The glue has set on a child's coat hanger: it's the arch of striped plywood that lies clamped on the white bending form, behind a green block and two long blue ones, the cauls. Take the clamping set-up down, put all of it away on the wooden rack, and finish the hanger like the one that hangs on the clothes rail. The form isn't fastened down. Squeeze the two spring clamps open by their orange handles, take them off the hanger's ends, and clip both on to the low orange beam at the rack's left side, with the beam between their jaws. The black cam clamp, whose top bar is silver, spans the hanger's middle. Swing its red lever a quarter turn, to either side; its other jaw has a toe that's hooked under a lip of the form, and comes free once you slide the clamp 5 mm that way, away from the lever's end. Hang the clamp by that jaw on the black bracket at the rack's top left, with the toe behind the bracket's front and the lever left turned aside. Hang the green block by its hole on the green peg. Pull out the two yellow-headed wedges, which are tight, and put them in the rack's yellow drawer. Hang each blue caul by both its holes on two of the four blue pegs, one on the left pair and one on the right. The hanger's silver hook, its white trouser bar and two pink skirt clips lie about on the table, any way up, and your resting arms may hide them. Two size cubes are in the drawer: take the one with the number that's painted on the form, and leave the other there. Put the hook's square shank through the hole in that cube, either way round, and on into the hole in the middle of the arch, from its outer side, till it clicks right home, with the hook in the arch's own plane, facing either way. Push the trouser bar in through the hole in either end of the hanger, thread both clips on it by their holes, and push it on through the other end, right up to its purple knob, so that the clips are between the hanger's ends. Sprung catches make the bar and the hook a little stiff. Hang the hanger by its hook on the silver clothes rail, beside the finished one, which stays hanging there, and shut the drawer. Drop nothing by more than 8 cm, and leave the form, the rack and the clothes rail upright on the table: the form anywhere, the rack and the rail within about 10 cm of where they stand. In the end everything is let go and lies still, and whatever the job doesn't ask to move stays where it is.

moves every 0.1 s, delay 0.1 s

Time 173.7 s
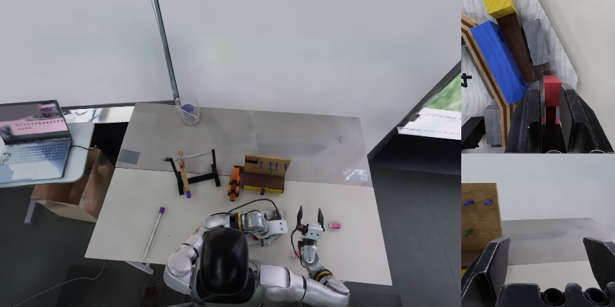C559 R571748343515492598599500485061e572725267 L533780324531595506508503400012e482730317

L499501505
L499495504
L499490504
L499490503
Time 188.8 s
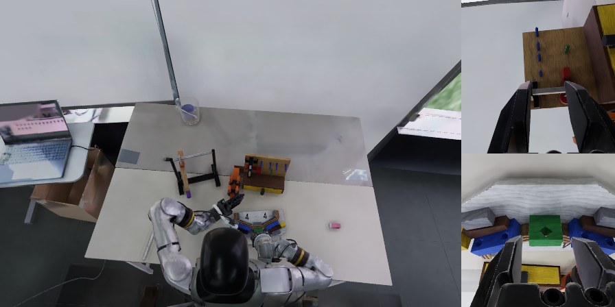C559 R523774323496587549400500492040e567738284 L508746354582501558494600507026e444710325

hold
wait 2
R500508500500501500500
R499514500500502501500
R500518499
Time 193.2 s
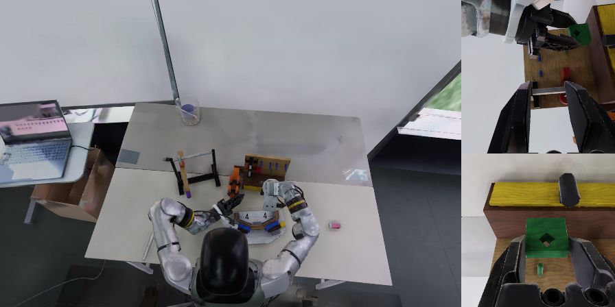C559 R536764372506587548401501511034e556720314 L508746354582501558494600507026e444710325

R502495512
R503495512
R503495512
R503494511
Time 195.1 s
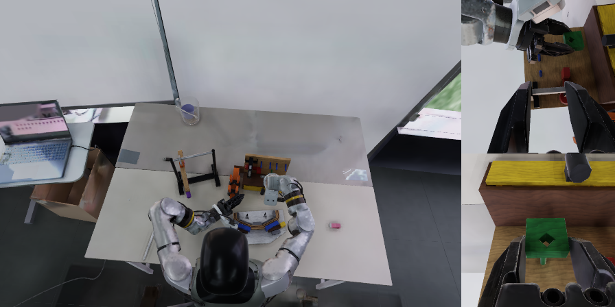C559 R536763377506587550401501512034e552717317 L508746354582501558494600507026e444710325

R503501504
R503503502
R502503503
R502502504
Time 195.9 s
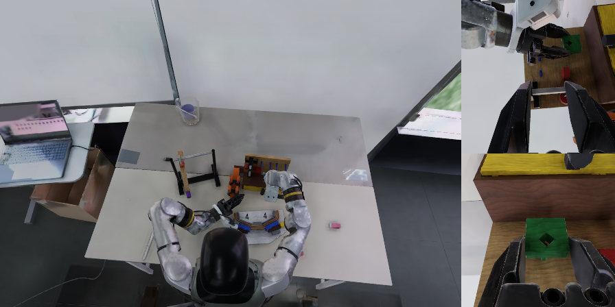C559 R537763380505587548401499513034e549715320 L508746354582501558494600507026e444710325

R502501504
R501501505
R501501503
R501501501
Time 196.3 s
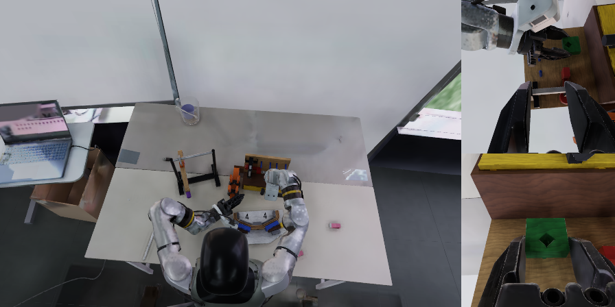C559 R537763381505587548401499513034e547715321 L508746354582501558494600507026e444710325

hold
hold
R502501504
R502501507
R503501509
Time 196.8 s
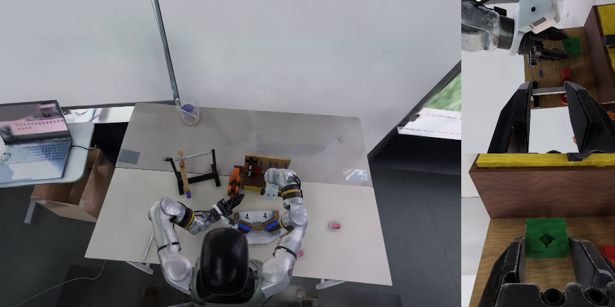C559 R537763382505588548401499512034e545714322 L508746354582501558494600507026e444710325

R504501510
R503501507
R504501503
R502500501501500499516
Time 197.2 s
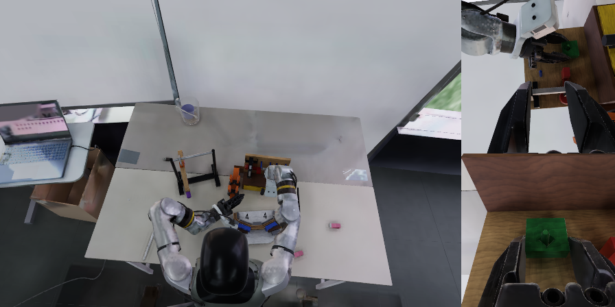C559 R538763385505587548401499513034e540711323 L508746354582501558494600507026e444710325

R502500500500500499516
R501501500500500499513
R503502499
hold
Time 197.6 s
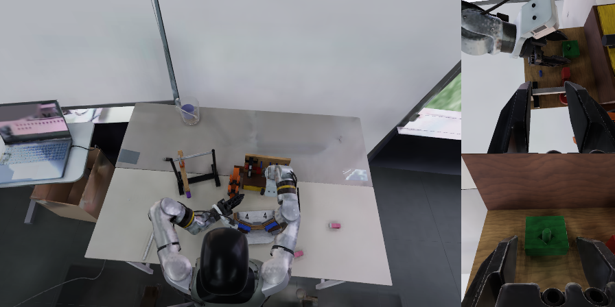C559 R538763385506587548401499513048e540711323 L508746354582501558494600507026e444710325

hold
hold
R499490494
R499480488
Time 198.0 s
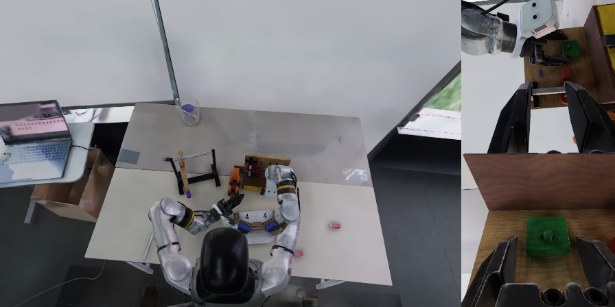C559 R539762385508587548401501513048e543712322 L508746354582501558494600507026e444710325

R493480480501498510500
R488485477501496518500
R486489477502496524500
R483489479503495526500
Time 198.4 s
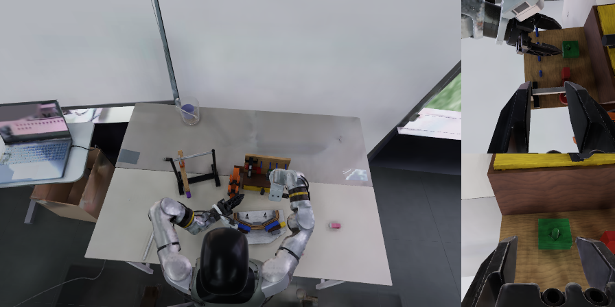C559 R539758377495587548402487512048e554714316 L508746354582501558494600507026e444710325

R485491479503496526500
R486489480504496526500
R487489481504497527493
R488488482504497527493
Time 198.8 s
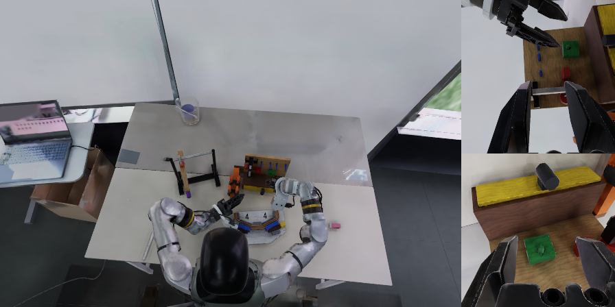C559 R536757368469582549409460509046e563718308 L508746354582501558494600507026e444710325

R489487484504498527495
R491487484504499526500
R493487486503500526500
R493487487503501526500
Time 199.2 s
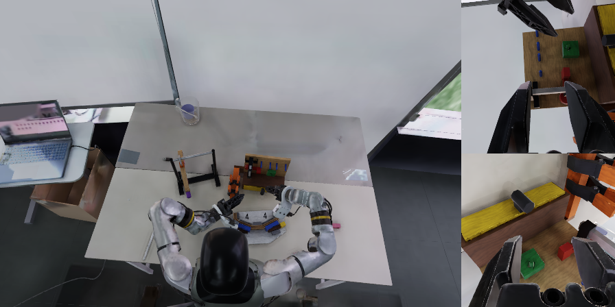C559 R532756361444566549427432507041e568721299 L508746354581501558494600507026e444710325

R495488489503502526500
R496489490503502525500
R498488492502503525500
R499490493502504524500
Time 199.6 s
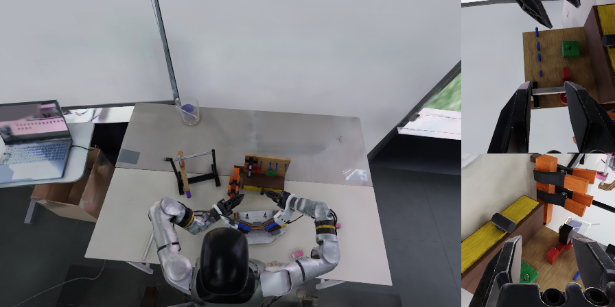C559 R531754357430549551447416508041e570724294 L508746354581501558494600507026e444710325

R500493494500505525500
R499492496500505525500
R501493498500506524500
R502494497499506524500
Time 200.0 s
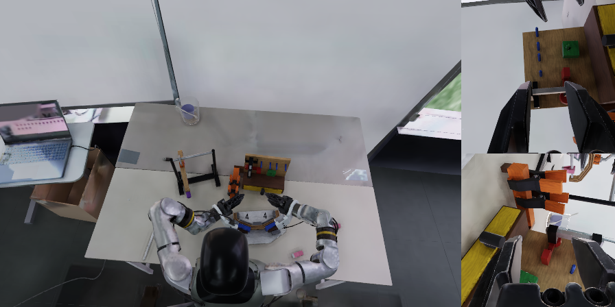C559 R529754354421527555476404511041e569729290 L508746354581501558494600507026e444710325

R502495497498507524500
R503495497498508524500
R503495497497508524500
R503495498497509524500
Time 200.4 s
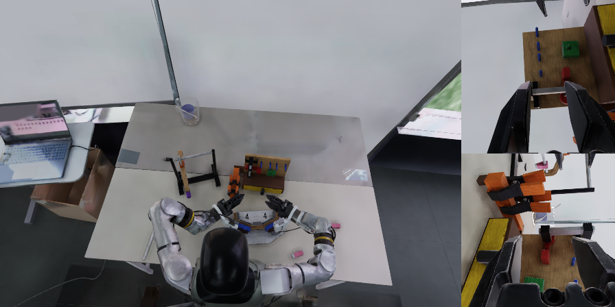C559 R529754353420509560500401515041e568734288 L508746354581501558494600507026e444710325

R504495498496509524500
R504496497496510523500
R505496497496511522500
R505497497495511522500
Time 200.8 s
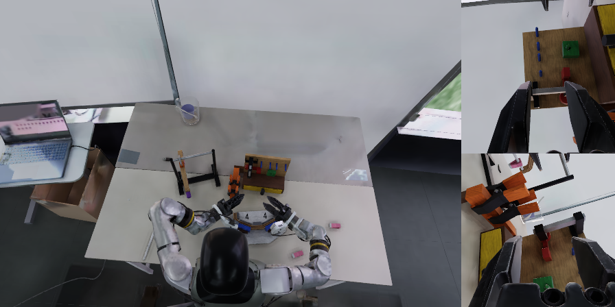C559 R528754352426493567527406520041e565739285 L508746354581501558494600507026e444710325

R504496498495511522500
R504497498494511522500
R504498496493512521500
R504499496492512520500
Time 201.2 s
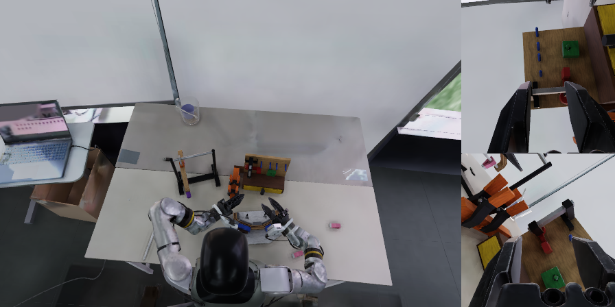C559 R529754351439481577552417521041e563744279 L508746354581501558494600507026e444710325

R503500496491512520500
R503500496490512520500
R503502495489512519500
R503502495489512518500
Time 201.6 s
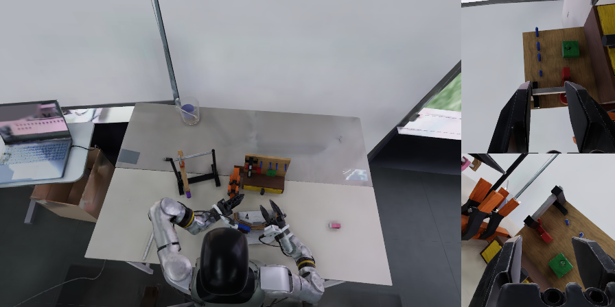C559 R529755349457477588574436520041e560747272 L508746354581501558494600507026e444710325

R502502495489512518500
R501503494488512518500
R501504493486512517500
R500504493485512516500
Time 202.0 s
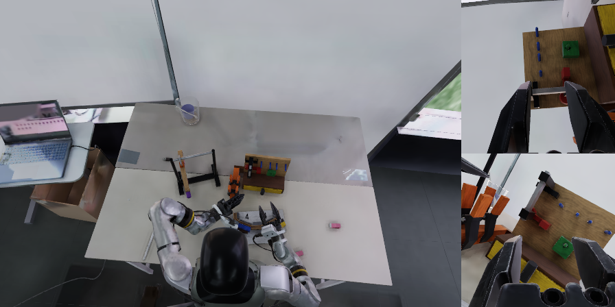C559 R529756348473482594587453516041e557749266 L508746354581501558494600507026e444710325

R500505494485512515500
R499505494485512515500
R500507496484512514500
R499508497483511514500
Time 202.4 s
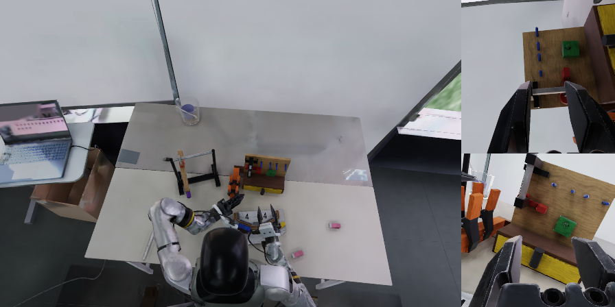C559 R529757348489495599595471509041e553750261 L508746354581501558494600507026e444710325

R499510501481511513500
R499511503480510512500
R499513507480510511500
R500514509479509510500
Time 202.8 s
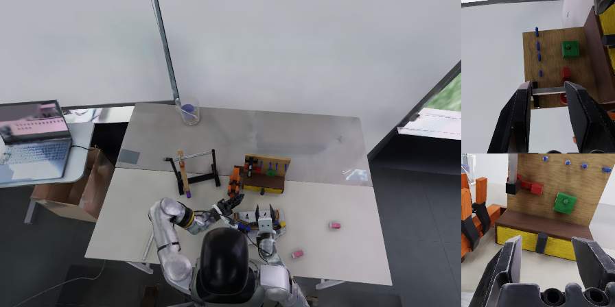C559 R529760351500514599599487501041e549753264 L508746354581501558494600507026e444710325

R501515511480508509500
R501515510481507507500
R501515508484506506500
R502512502489504503500
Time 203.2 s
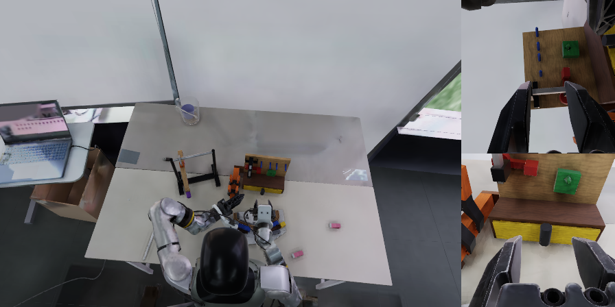C559 R528763357506534594600496495041e545757272 L508746354581501558494600507026e444710325

R502510501491503502500
R502509502492503502500
R501508503492503503500
R502509502492503503500
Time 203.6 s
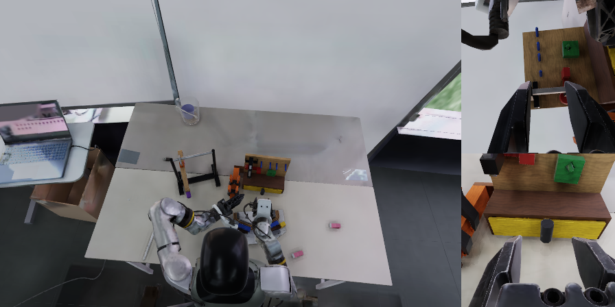C559 R529765359508542590600498492041e542758278 L508746354581501558494600507026e444710325

R501508503492503503500
R500508503492503503500
R500507500494502502500
R501506497496501501500
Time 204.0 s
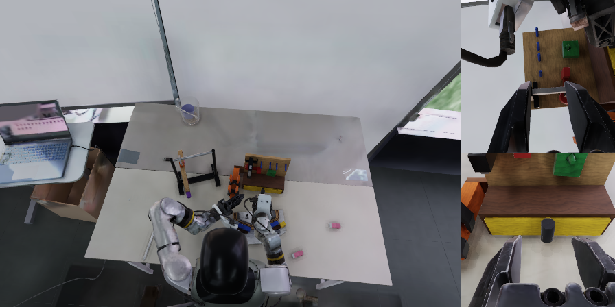C559 R529767361510549587599501489041e539758282 L508746354581501558494600507026e444710325

R501504497
R500502497
R499502497
R499501497
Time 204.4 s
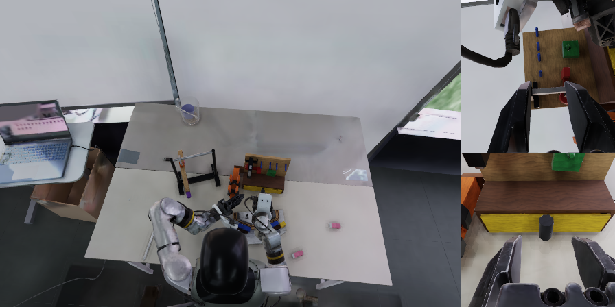C559 R529768361510550586599500488041e539758282 L508746354581501558494600507026e444710325

R499501498
hold
hold
hold
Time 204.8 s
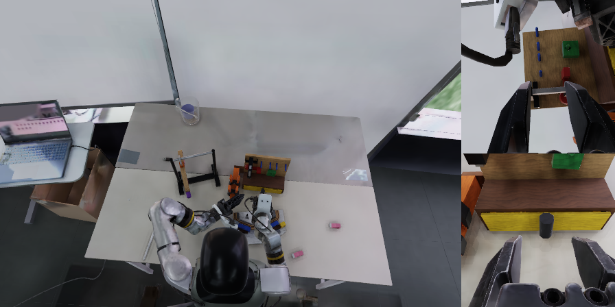C559 R529768360510551586599501488041e539758282 L508746354581501558494600507026e444710325

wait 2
R502504508
R504508516499501500500
R505508515
R506507514
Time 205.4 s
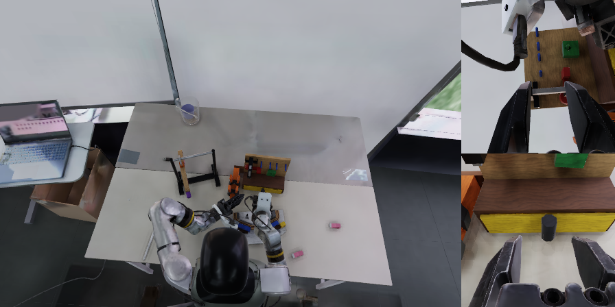C559 R529770363510552585599501488041e539758284 L508746354581501558494600507026e444710325

R505507512
R505506513
R504503509
R504502508
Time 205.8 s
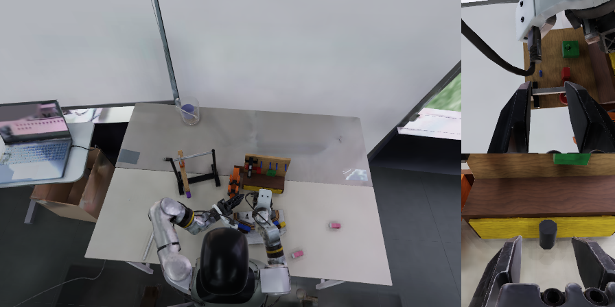C559 R530773367510552585599502487041e539757286 L508746354581501558494600507026e444710325

R503502508
R503502509
R503502510
R503502510
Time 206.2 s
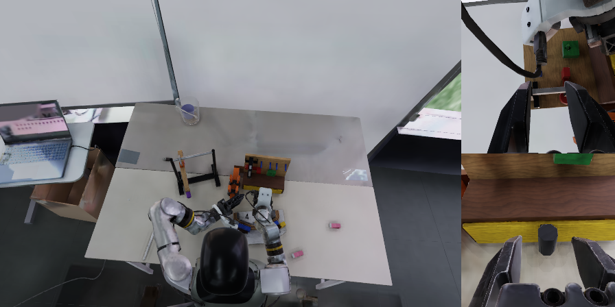C559 R530774369510552585599502487041e539757288 L508746354581501558494600507026e444710325

R503501507
R503499504
R502498503
R502498503
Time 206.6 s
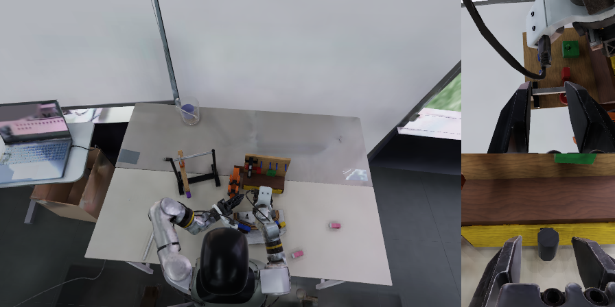C559 R531775370510553584599502487041e539757289 L508746354581501558494600507026e444710325

R502497503
R502497502
R502498502
hold
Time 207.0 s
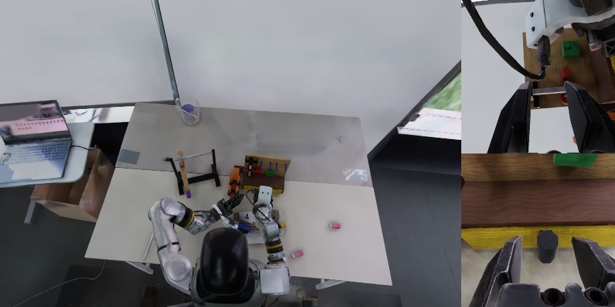C559 R531775371511552585599501487041e539757289 L508746354581501558494600507026e444710325

hold
R501499500501501499460
R501500500501501499460
R500500500500500500475
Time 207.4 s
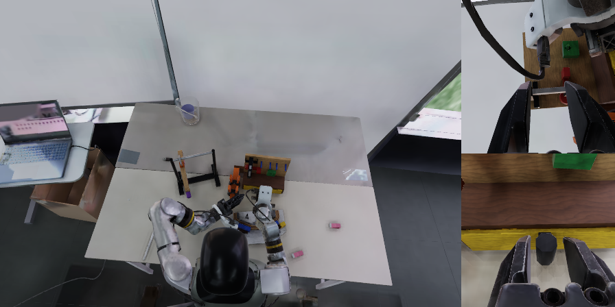C559 R531774371511551585599500487016e539757289 L508746354581501558494600507026e444710325

R500501499500500500486
R500501499500500500486
R500501499500500500486
R499501491
R497501483
R497500477
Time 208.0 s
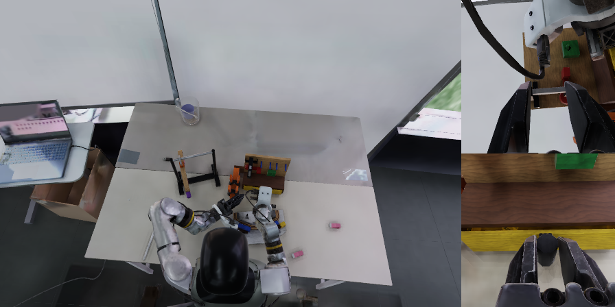C559 R530774367511550586599501487016e539757286 L508746354581501558494600507026e444710325

R497500476
R496500477
R497500480
R497500484
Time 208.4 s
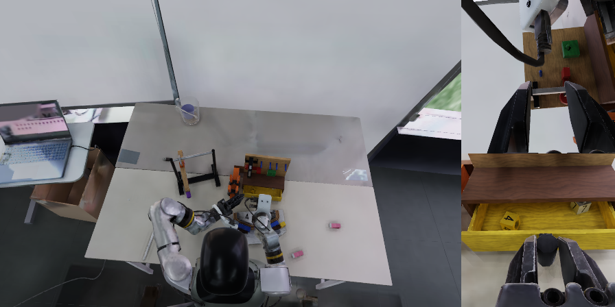C559 R529774360511551586599501487016e539758280 L508746354581501558494600507026e444710325

R498500490
R498500492
R498500492
R498500491
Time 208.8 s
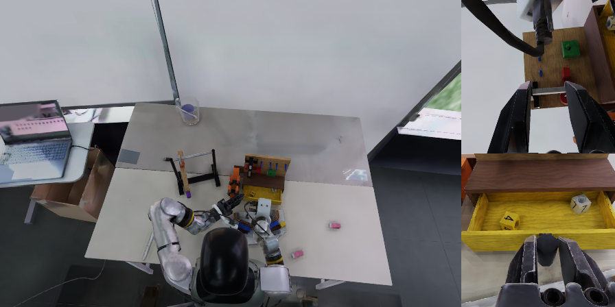C559 R529774358511551585599501487016e539759277 L508746354581501558494600507026e444710325

R498500490
R498500490
R498500492
R498500495
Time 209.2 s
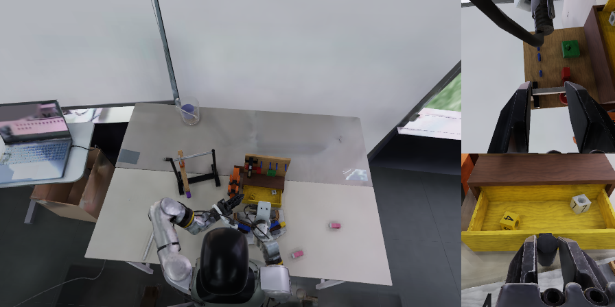C559 R529774355511551585599501487016e539759274 L508746354581501558494600507026e444710325

R499500497
hold
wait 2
R499500499500500500526 L487500501
R499500499500500500526 L475501502
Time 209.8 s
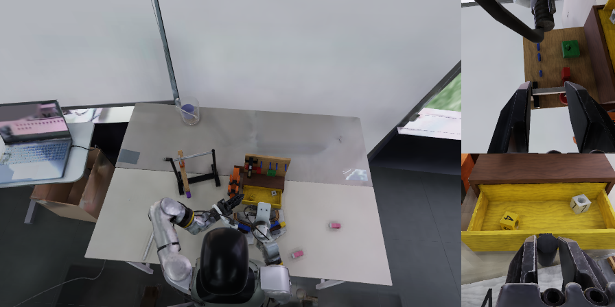C559 R529774354511551585599500487021e539759273 L507746354581501559494600507026e442709324

R499501500499500500519 L467501501
L468503498
L480503498
L492503497e490503494
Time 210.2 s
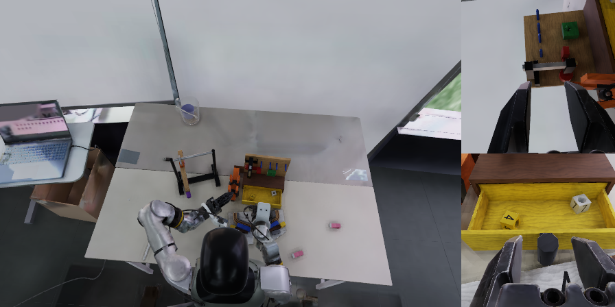C559 R529774354511551585599500487040e539759274 L495746355581500559494600508026e436707321

R499490499499497498500 L499502498e493505496
R498480498499493495500
R496479512498488492500 L502500499
R498485526496485490500
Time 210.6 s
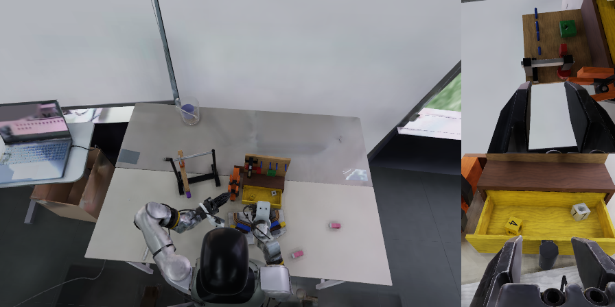C559 R528768355508550586600494494040e541758278 L495746355581501558494600507026e434707320

R500495525495488492500
R502502518494488491500
R501502515494486490500 Le495505497
R500500514495483488489 Le494505497
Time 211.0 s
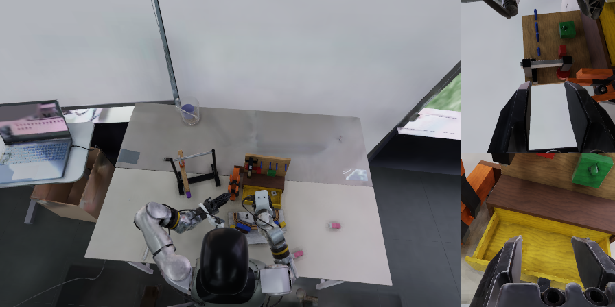C559 R528765364500553585598482511040e546754289 L495747355581501558494600506026e434708320

R497502510494482488489
R498503507495482488494 L502498500
R497502505495482488500
R498502503495482488500
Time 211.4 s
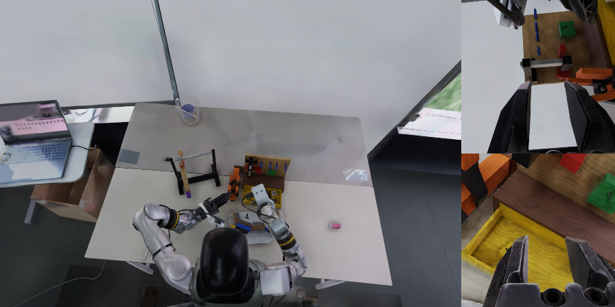C559 R526766367488560579588470536030e554746296 L495746355581501558494600507026e433709319

R499500503497483488500
R500500503497483488500
R500499503497483488500
R501498504497483487500
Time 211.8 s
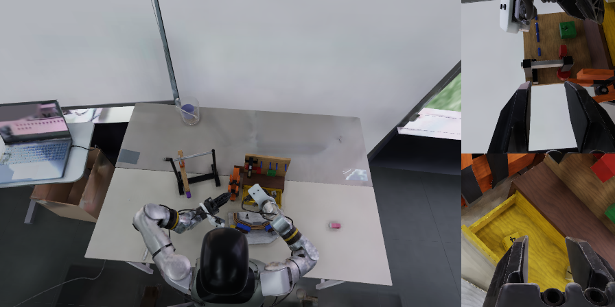C559 R524767366480567571572461557030e559739299 L496746355582501558494600507026e433709319

R501498504498483487500
R501498504498483488500
R502498504498483488500
R502497505498483487500
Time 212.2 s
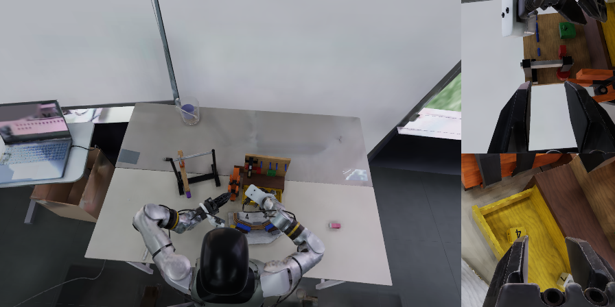C559 R522768366474574562551456574030e562731303 L495746355582501558494600507026e432709319

R503496505498483487500
R503496506498484487500
R504496506498484487500
R504496506499484487500
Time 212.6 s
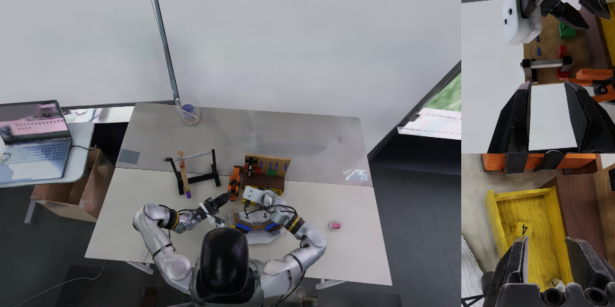C559 R521769365472581552525454585030e562726306 L495746355582501558494600507026e432709319

R505496506499484487500
R504495507499483487500
R504494508499483487500 Le497503498
R504494508499483487500 Le497503498
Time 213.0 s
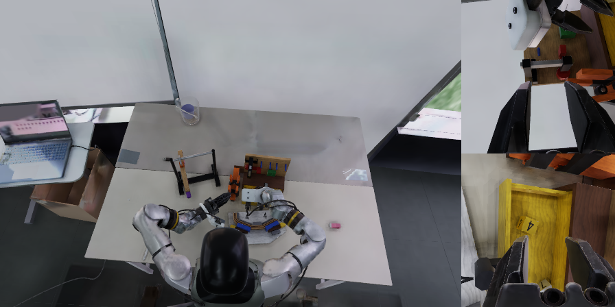C559 R521770365474587542497456590030e561722309 L495747355581501558494600507026e432709319

R503494507499483487500
R503494507499483487500
R502494507499484488500
R503494508499484488500
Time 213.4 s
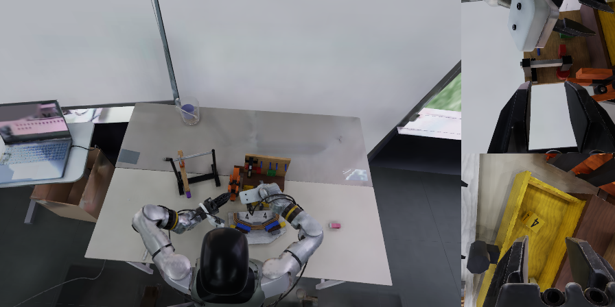C559 R520770364479593531470463588030e558719313 L495747355581501558494600507026e432709319

R503493508499484488500
R503492508499483487500
R503492508499483487500
R503493508499483488500
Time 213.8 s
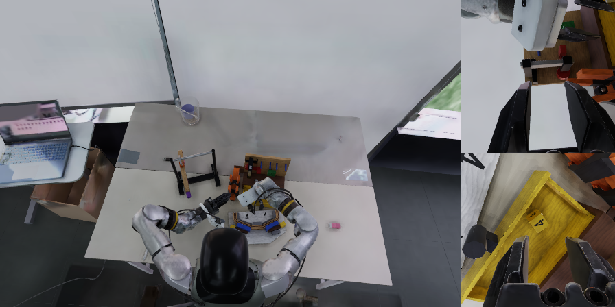C559 R519771364487596523445474579030e554718316 L495746355582501558494600507026e432709319

R503493508499484488500
R503493508499484488500
R503492507499484488500
R503492507499484488500
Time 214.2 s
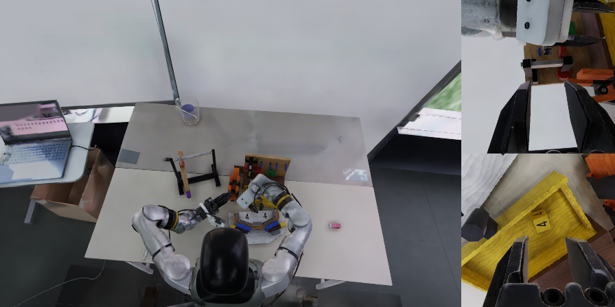C559 R518772364498599516423488562030e548716320 L496746355582501558494600507026e432709319

R503492508499484488500
R503495508500488491500
R505498507500493494500
R504500507501496496500
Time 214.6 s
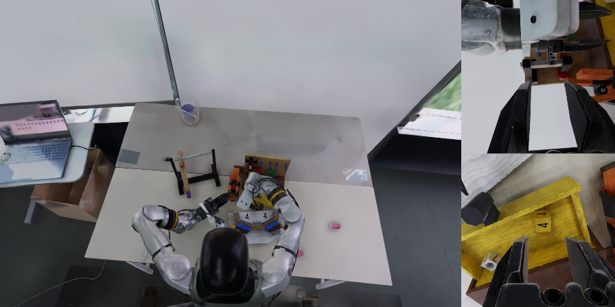C559 R518773363506599513413498549030e543716322 L495746355582501558494600507026e432709319

R502498508502498497500
R502494508
R502492508503502501500
R501491508503502501500
